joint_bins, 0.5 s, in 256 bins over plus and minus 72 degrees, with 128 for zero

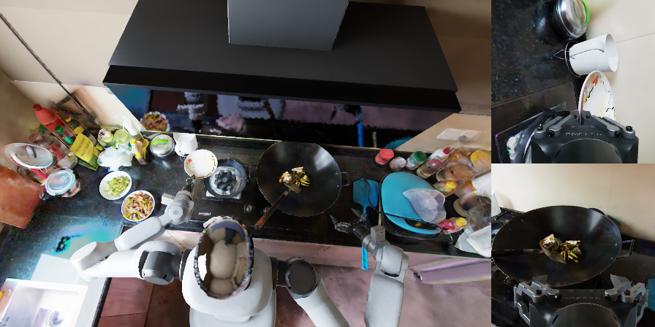R joints -142 49 110 122 54 -31 -50, 297 -453 286, 75 33 -58, 39 -92 -1, 102. L joints 81 -25 -11 -137 -129 -46 -40, 459 249 176, 84 1 -54, 53 -17 83, 4. Camera -93 -42 1394, 47 2 -88, 8 -100 2

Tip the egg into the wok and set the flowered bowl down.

128 128 128 128 128 128 128 255 178 109 88 144 125 144 155 0
